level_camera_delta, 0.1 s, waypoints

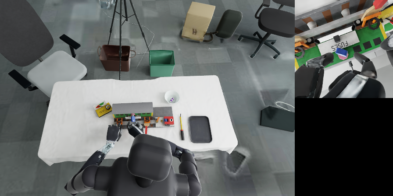R -80 1087 367, -21 39 90, -93 -36 -6, 40, tips 17 11 127, 21 80 147, 6 39 86, -11 34 83, -29 33 81. L -164 1078 353, 10 60 79, -9 -79 61, 0, tips -35 22 127, -30 57 141, -11 34 85, 6 36 82, 22 39 80. Camera 1197, 1 89 46, 100 -2 0

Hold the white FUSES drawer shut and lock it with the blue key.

R502503495497501508507t500500500i500500500 L525525525505505502500i500500500r500500500
